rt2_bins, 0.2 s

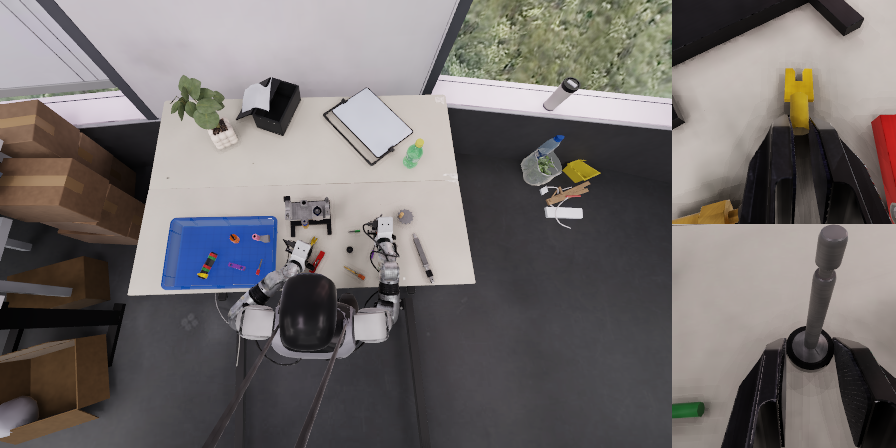R 351 -203 37, 84 5 -54, 5 -100 -1, 25. L 255 45 11, 70 -34 -62, -44 -90 0, 9. Camera 19 -43 1053, 30 0 -95, 3 -100 1

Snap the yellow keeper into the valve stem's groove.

0 128 128 128 128 128 128 217 128 128 131 126 127 129 255
